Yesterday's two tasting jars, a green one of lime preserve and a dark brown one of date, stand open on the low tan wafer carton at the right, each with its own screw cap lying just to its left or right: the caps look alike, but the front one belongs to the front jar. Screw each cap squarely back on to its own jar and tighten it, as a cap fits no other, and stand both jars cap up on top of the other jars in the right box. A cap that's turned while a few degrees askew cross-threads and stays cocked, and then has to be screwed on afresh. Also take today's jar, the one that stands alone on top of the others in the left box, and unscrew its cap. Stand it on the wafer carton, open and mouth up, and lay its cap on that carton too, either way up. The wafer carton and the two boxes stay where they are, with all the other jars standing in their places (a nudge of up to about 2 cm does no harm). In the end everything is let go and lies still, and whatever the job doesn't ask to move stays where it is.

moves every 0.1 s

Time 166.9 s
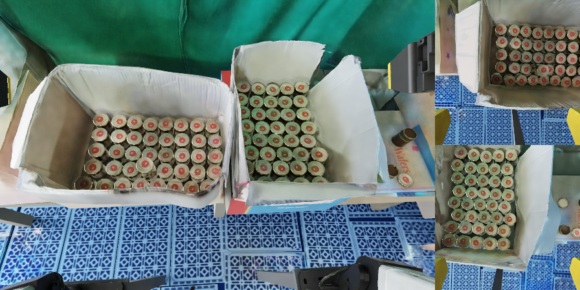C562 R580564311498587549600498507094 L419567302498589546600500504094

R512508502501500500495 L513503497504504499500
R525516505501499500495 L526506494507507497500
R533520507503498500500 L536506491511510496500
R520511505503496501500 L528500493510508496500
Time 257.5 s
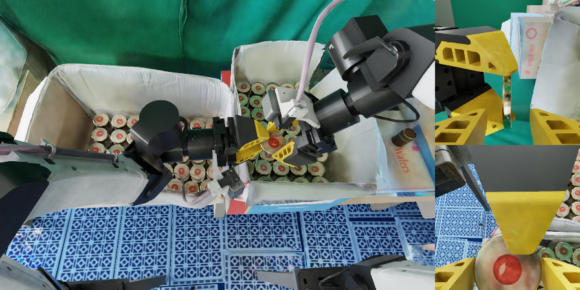C562 R530597302437577494491501600048 L528596303600501510499600498034

hold
hold
hold
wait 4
R516500502
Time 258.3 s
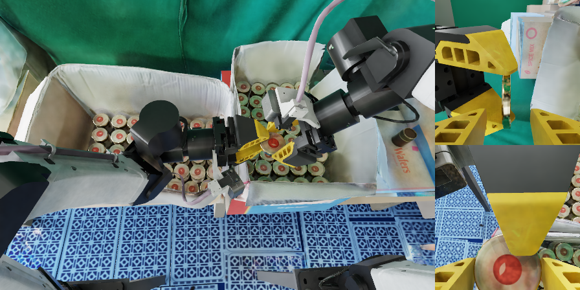C562 R530597302436577493491502600048 L528596303600501510499600498034

R531500504500501499500
R535500507
R536500511505504500500
R538499514506508500500
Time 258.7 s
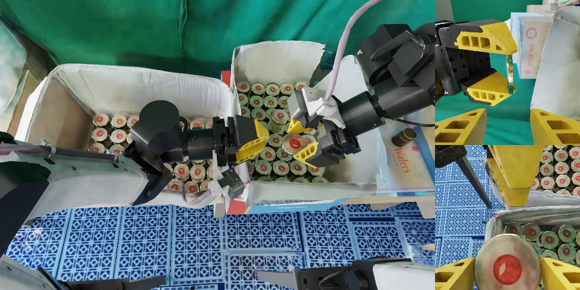C562 R542597303436577496497504600048 L528596303600501510499600498034

R537498512504510500500
R537499509503513500500
R539500508502516500500
R531499506502514500500
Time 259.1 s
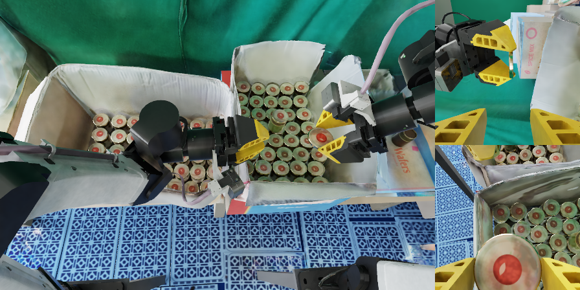C562 R555598306436577507515504599048 L528596303600501510499600498034

R531498507503515499500
R534497508503517499500
R531498508502515499500
R532498509502516499500 L500500500480500499500
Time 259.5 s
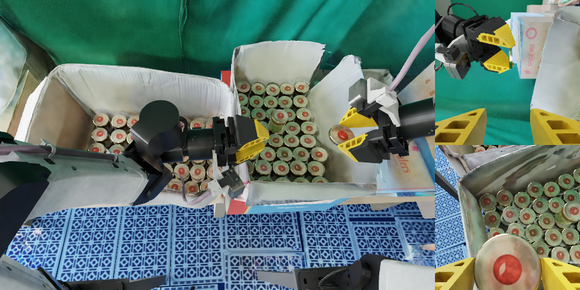C562 R565598308439577518531503595048 L528596303600501510499600497034

R536499510502518499500 L500500500461500497500
R532499508501516499500 L500500500459500496500
R533500508500517500500 L500500500451500496500
R536500510500519500500 L500500500444500495500
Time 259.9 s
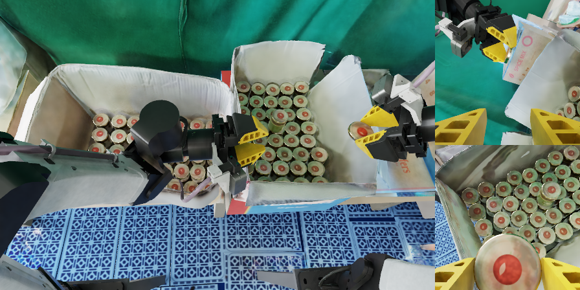C562 R576598310443577530548501588048 L528596303600502510503591458034

R532501509500517500500 L500499500451500495500
R534501509499518500500 L500500500446500495500
R538502511499519500500 L500500500442500495500
R534502510499517500500 L500499500450500496500
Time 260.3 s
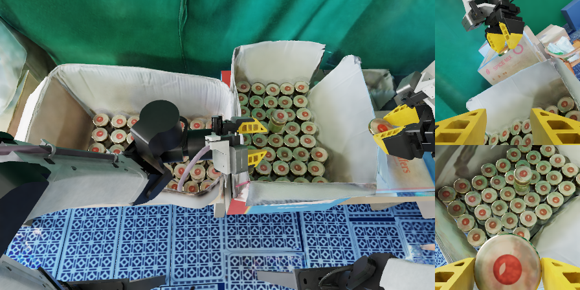C562 R587599312450577540563501577048 L528596303600502509507557418034

R536501510499518500500 L500499500447500495500
R541500512499520500500 L500499500442500495500
R537499511499518500500 L500499499450500495500
R539498511499519499500 L505503501468494495512
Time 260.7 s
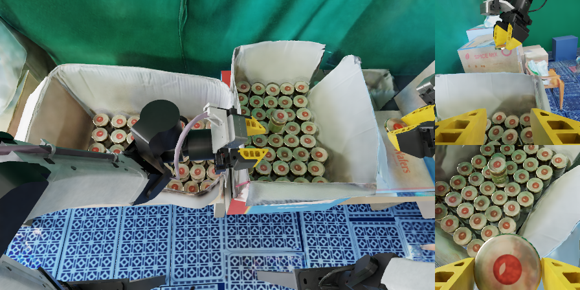C562 R597601313456576548576503565048 L528596303600501510510511401037

R544496513500521498500 L511508503484487496512
R540496512500519498500 L511512502492487498505
R542498511499520498500 L510519504495483500512
R545499512499522498500 L509522506498480500512
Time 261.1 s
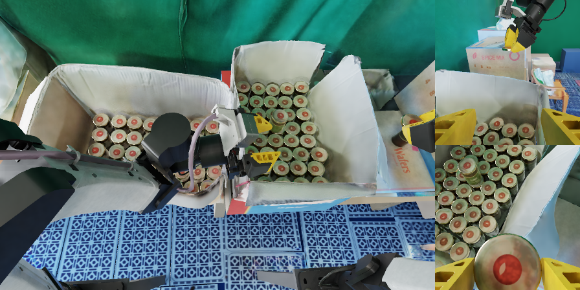C562 R608602316466576556587502550048 L533596304598497521521504402054

R541498510498519498500 L507521505499482501506
R542500509497521499500 L507523506499480502512
R546502512498523498500 L507521508501477501512
R540501510499520498500 L505519506501481502506
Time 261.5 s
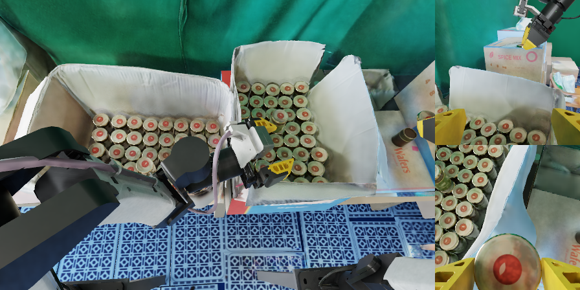C562 R618604319477576561595502533048 L538601304593496537537503407069

R540504509498521499500 L504521508501480502512
R544506511498524498500 L506517510504477501512
R537505509498520499500 L505515507503482501506
R537510507497522500500 L501508507503487502500
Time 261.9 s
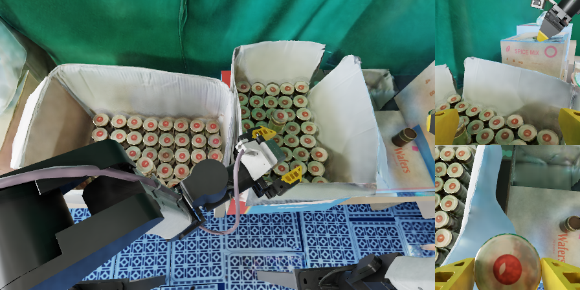C562 R628606322489576564599502515048 L540607305586497551552504414080

R542513510498525499500 L496499508503491501500
R535512507497521500500 L497497505503495501500
R532520505496523502500 L499498501502498501500
R535524508497525500500
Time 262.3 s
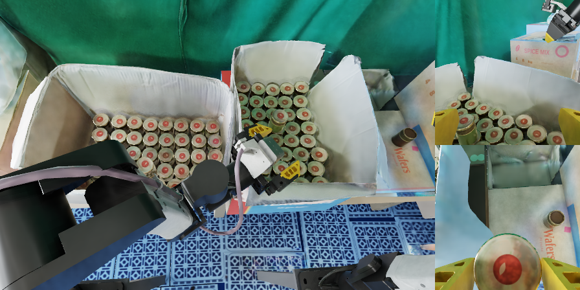C562 R637609326502575566600501496048 L539607307583496556556505418080

R528521505497521500500 L501498499
R524530503495522503500 L501498499
R526533507496524501500 L501498499
R522530508497521501500 L501498499
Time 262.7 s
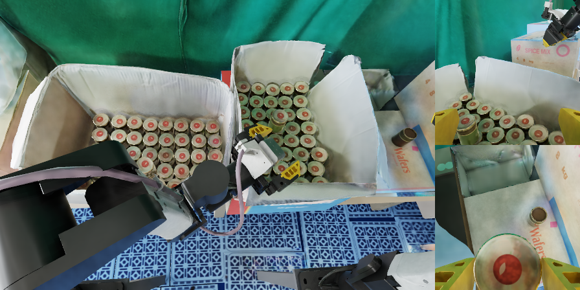C562 R645617329514576564597501477048 L539607307582496556557507418080

R518535507496522502500 L500498499
R521536509497523501500 L500498499
R519534508496521500500
R518539506496522501500
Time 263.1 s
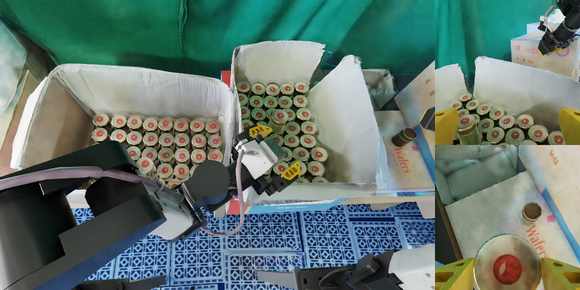C562 R649627333524577560592502461048 L539607307583496556556507418080

R520539508497523500500
R520540509497523500500
R519542509497521500500
R521538512498519498500
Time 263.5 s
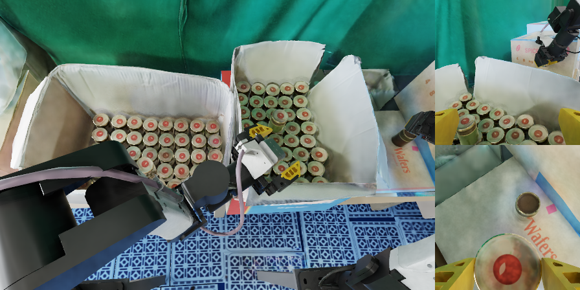C562 R651643336531579553584504446048 L539607307583496556556507418080

R523534515499518497500
R521519513500514496500
R520516513501511495500
R520514515502508494500
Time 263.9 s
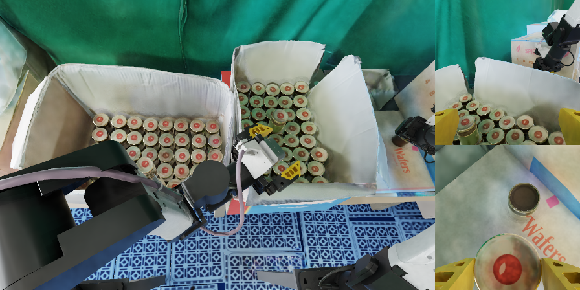C562 R654653338535580548578503438048 L539607307583496556556507418080

R518517516501506495500
R514518513500505496500
R513513512501504495500
R514506512501504495500
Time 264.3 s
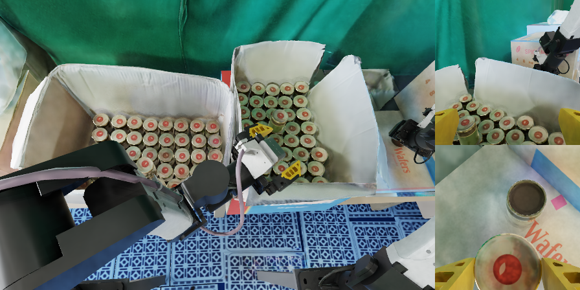C562 R655661341536580547577503436048 L539607307583496556556507418080

R515502511501504495500
R517500512501504495500
R517500511501504495500
R517501510501504495500
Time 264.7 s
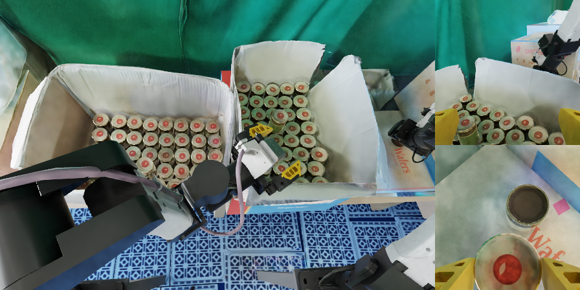C562 R656663342536580548577503436048 L539607307583496556556507418080

R517501509501504495500
R517501509500504495500
R516498508501504495500
R514496506501504495500
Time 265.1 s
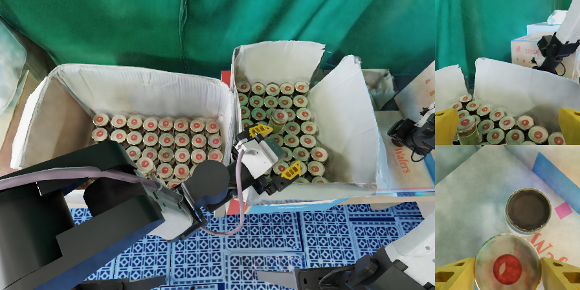C562 R657664344536580548577503436048 L539607307583496556556507418080

R513496505500504496500
R513496505500504496500
R513496505500504496500
R512497503500504496500
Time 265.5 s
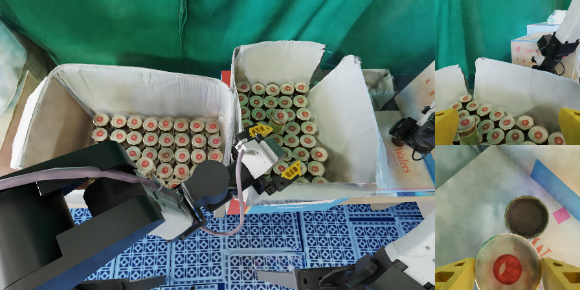C562 R659663345538579548576502435048 L539607307583496556556507418080

R508499501500503497500
R505500500500502498500
R504499501
R503498502
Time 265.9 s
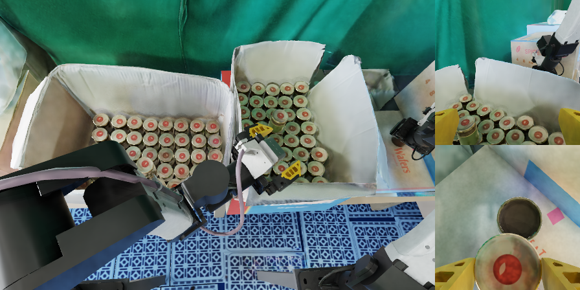C562 R660664344540579546575501434048 L539607307583496556556507418080

R502497503
R501498502
hold
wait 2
R507500505
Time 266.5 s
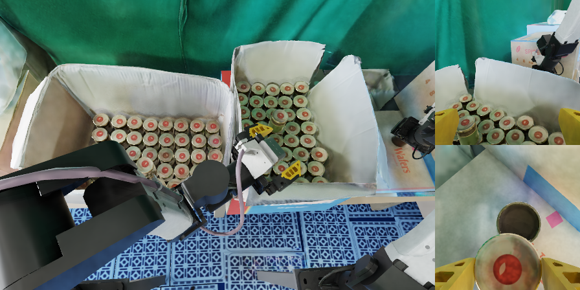C562 R661663345541578547575500434048 L539607307583496556556507418080

R514500509
R513500508
R510502505
R509504503
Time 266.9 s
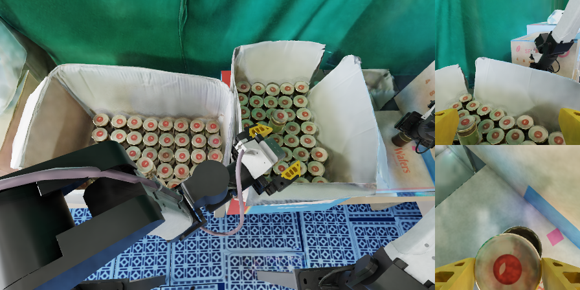C562 R665662350542577548575501434048 L539607307583496556556507418080

R510505502
R509505500
R508504499
R505506498
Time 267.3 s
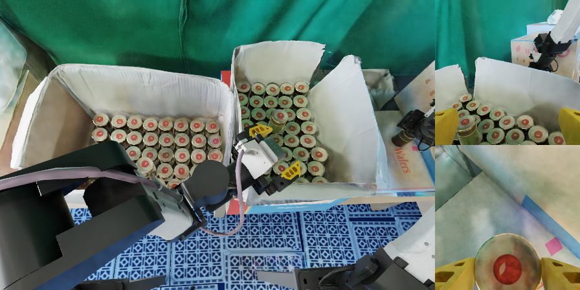C562 R668663351542577547574501433048 L539607307583496556556507418080

R503509497
R502512496
R501510496
R501506496
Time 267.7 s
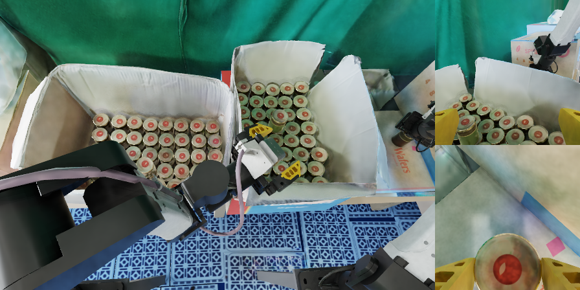C562 R668665351542578547574500433048 L539607307583496556556507418080

R502502498
R502501498
R502501498
R501502497
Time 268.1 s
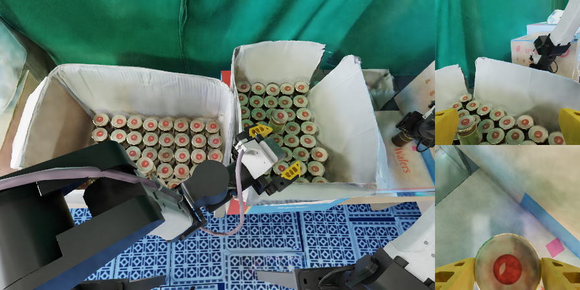C562 R669665351542578547574500433048 L539607307583496556556507418080

R501502497
R499502498
R498502499
R498501500
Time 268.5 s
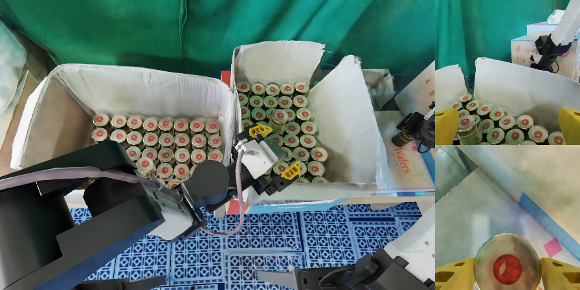C562 R669665351541578547575500434048 L539607307583496556556507418080

R498501500
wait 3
R500502500
R500504500
R500506500
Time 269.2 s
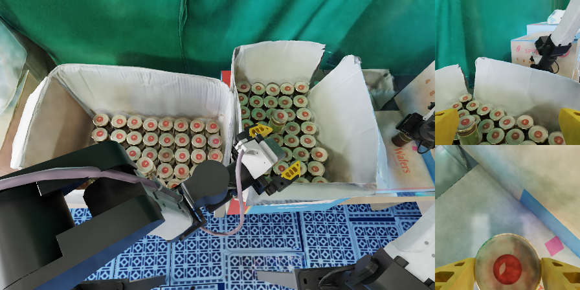C562 R668667350540579547575501434048 L539607307583496556556507418080

R500505500
R501502501
R501501501
R501501501501500499514
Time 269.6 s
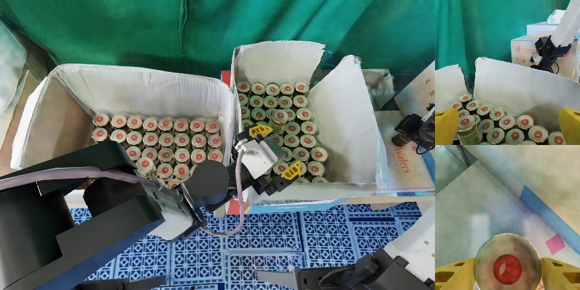C562 R668667350540579546575501434051 L539607307583496556556507418080

R501501501501500499506
hold
hold
hold
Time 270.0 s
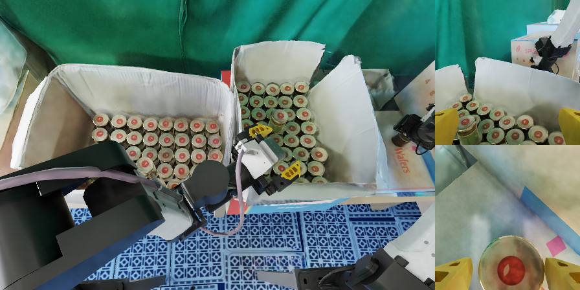C562 R669668350541578547575501434055 L539607307583496556556507418080

hold
hold
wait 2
R500500499499500500506
R500501499499500500506
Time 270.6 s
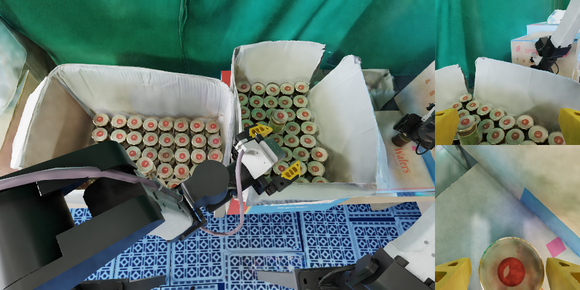C562 R669668351541578547575501434058 L539607307583496556556507418080

hold
hold
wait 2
R501506501
R501511502
